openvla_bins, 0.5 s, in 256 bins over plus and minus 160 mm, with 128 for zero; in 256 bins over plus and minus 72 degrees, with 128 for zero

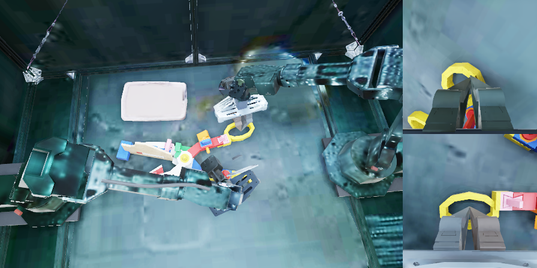R 124 -21 819, 7 57 82, -95 28 -11, 0. L 115 172 755, 33 15 93, -75 64 17, 0. Camera 795, -1 -37 -93

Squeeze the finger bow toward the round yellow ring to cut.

128 136 144 128 128 129 0 128 128 128 128 128 128 0
